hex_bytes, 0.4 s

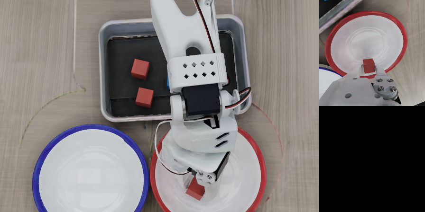R 48 579 45, 3 91 -40, 87 -22 -44, 20. Camera 628, 0 97 24, 100 0 0

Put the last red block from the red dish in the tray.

7FD7F07697FB7FE816FFF
